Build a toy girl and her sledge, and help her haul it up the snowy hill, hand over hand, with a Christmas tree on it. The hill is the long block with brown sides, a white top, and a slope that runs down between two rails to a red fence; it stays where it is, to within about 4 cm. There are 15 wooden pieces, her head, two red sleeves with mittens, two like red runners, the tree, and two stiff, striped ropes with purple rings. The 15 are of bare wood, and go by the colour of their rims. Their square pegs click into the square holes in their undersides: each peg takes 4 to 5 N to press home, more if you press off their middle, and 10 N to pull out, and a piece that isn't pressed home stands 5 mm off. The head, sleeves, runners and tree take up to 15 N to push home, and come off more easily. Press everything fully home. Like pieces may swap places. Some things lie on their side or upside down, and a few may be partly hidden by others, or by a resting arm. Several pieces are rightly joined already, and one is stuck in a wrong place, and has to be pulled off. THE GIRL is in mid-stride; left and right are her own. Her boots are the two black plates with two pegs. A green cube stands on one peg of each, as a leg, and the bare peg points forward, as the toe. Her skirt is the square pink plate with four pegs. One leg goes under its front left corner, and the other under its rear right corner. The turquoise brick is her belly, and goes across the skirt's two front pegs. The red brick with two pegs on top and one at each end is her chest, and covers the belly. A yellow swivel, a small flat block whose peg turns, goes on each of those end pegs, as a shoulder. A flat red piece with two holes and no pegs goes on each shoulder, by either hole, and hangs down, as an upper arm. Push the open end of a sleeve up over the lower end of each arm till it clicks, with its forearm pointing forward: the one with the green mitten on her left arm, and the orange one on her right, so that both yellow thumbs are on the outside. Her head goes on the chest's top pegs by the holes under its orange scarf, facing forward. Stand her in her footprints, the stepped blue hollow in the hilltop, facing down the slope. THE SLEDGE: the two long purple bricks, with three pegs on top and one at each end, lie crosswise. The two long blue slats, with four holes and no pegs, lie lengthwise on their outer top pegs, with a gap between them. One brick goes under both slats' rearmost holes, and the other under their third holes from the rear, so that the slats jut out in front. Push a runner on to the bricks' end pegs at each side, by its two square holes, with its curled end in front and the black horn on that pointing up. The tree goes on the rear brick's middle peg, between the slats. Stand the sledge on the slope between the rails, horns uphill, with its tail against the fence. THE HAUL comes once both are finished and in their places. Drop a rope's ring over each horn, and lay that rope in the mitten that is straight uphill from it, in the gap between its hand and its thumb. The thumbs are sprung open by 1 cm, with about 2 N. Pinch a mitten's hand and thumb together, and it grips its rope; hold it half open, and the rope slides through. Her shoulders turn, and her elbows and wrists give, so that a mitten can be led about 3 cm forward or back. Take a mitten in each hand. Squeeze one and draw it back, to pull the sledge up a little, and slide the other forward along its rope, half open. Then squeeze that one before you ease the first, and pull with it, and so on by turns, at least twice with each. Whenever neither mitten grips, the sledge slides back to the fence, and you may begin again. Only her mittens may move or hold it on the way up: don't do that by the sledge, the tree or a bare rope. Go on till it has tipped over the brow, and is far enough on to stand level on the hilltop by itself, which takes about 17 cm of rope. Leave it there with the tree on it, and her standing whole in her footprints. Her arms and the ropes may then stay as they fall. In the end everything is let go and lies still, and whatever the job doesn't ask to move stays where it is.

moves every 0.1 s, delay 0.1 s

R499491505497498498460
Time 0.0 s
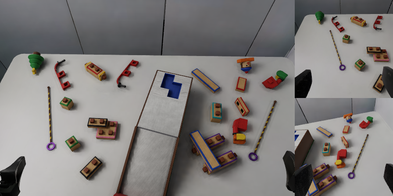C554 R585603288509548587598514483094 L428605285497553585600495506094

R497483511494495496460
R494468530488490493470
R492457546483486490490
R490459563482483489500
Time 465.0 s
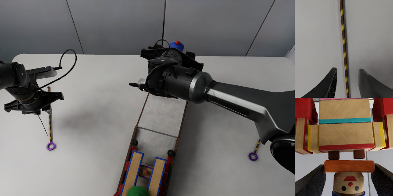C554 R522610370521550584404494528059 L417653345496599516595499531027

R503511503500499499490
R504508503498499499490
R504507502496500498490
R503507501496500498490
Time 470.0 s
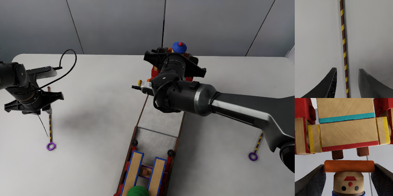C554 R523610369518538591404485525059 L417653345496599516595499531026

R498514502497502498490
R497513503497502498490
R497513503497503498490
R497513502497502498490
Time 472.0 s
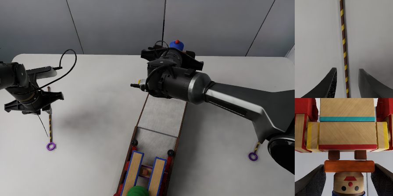C554 R522610371522548585404497527059 L417653345496599516595499531026

R502507499
R502507499
R502507499
R502507499
R502506499
R501506498
R501506499
R501506499
R501506499
R501506499
R501506499 L510499506500504497500
R501505499 L521498511501508494500
R501505499 L544493523504517487500
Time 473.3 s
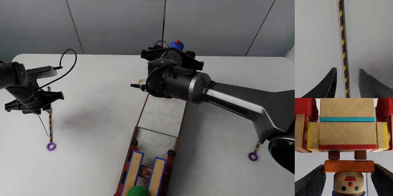C554 R522610371521548585404496526059 L418653346497598517595498530026

R501505499 L563489531506524481500
R501505499 L575482537509528477500
R501505499 L579477538512529476500
R501505499 L579471537516529477500
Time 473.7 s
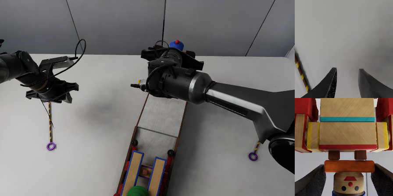C554 R522610371521548585404497526059 L436649356521595522597477505026

R501504499 L578466536519529477500
R501504499 L576459535523527478500
R501504499 L574453534525526478500
R501503499 L571449532528525478500
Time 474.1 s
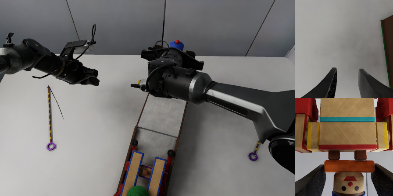C554 R522610371521548585404497526059 L460638369552580531585457470026

R501503499 L570446530529524478500
R501503499 L564446525530521480500
R501503499 L559446522530518481500
R501503499 L543455515524513485500
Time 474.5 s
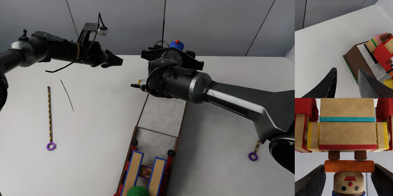C554 R522610371521549585404496526059 L481623379575555537564455438026

R501503499 L530465509518509489500
R500503500 L516479503510505493500
R500503500 L509488500505503496500
R500503500 L503489499503502497500
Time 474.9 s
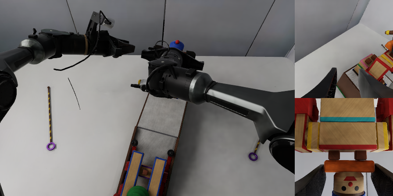C554 R522610371521549585404497526059 L489614383583539539554461425026

R500503500 L500487500503501498500
R500503500 L500487499502501498500
R500502500 L501489499
R500502500 L502489498
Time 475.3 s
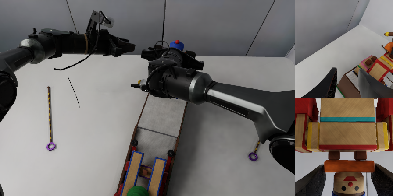C554 R522610371521549585404497526059 L489613383583538540553462424026

R500502500 L502490498
R500502500 L502491497
R500502500 L502491497
R500502500 L502491497
R500502500 L502491497
L502491497
L501492498
L501493498
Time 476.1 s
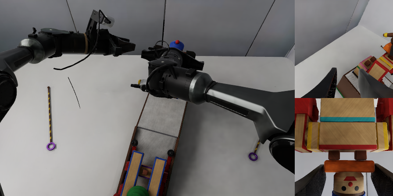C554 R522610371521549585404497526059 L490612383584538539553462424026

L500494500
L500495500
L500496500
L500496500
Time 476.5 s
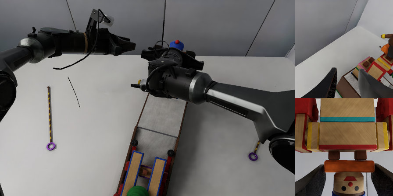C554 R522610371521549585404497526059 L490612382584537539552462423026

L500497500
L500497500
L500496500
L500497500
L500496500
L500496500
L500496500
L500497500
R501498500 L500497500
R501495500 L500497500
R501494499498500502490 L499497500
R502492498497500504490 L499497500
R502491497495500507490 L500497500
R503490495494500510490 L500498500
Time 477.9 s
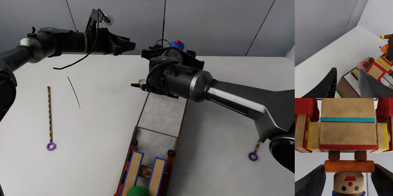C554 R523610370521551583404496527059 L490611382584537539552462423026

R502490495493499510490 L500498500
R501489496494499510490 L500498500
R499489497496499508490 L500498500
R498489497498499507490 L500498500
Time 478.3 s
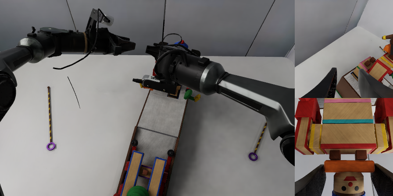C554 R525610369518560578405490529059 L490611382584537539552462423026

R497489498500498505490
R497489499501498503490
R498489500502498502490
R498489500502498502490
